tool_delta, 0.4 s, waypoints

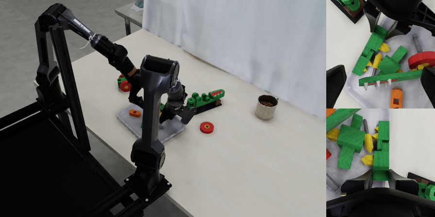R 34 936 993, -7 86 50, 66 -34 68, 28. L -59 856 1006, 48 88 -1, -32 17 -93, 100. Camera 967, 0 68 74, 100 0 0

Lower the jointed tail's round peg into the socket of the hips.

R500500500500500500472 L500500500500500500500
